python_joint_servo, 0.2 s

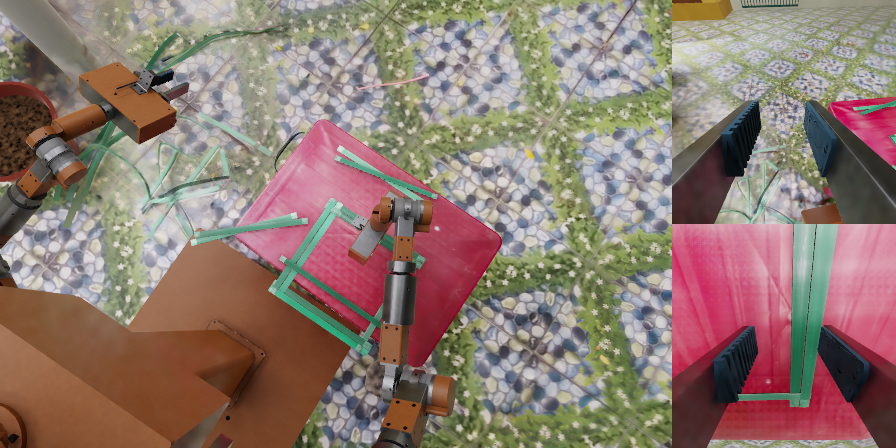R joints 135 -87 -124 -58 25 96 -61, 471 -172 39, 1 -1 -100, 100 -3 1, 49. L joints -78 -82 114 -135 15 66 -16, 486 337 261, 84 -12 -53, -15 -99 -1, 35. Camera 241 -193 1164, 18 10 -98, 53 -85 2
right.servo_j([2.354, -1.521, -2.171, -1.014, 0.430, 1.676, -1.067])
right.gripper.move(0.049)
left.servo_j([-1.365, -1.439, 1.994, -2.360, 0.258, 1.145, -0.284])
left.gripper.move(0.035)

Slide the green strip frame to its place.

right.servo_j([2.406, -1.541, -2.164, -0.919, 0.434, 1.645, -1.099])
left.gripper.move(0.034)
